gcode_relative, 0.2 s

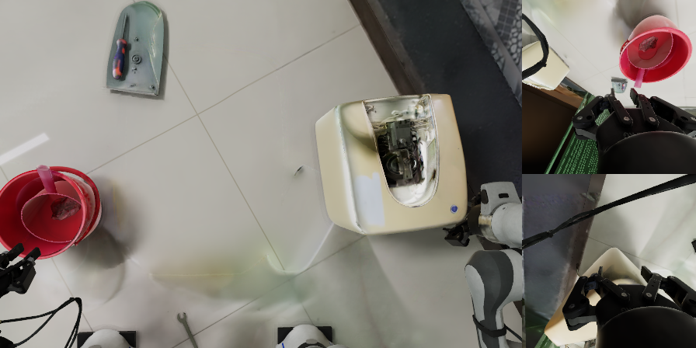R 423 -651 291, -1 0 -100, -77 63 1, 87. L 366 361 400, 54 -35 -76, 20 94 -29, 40. Camera 500 -78 1336, 3 -7 -100, 0 -100 7

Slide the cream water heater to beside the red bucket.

T1 G91 G1 X-0.5 Y6.4 Z1.6 A0.0 B0.0 C0.0 S85.9
T2 G91 G1 X0.0 Y0.0 Z0.0 A0.0 B0.0 C0.0 S40.0
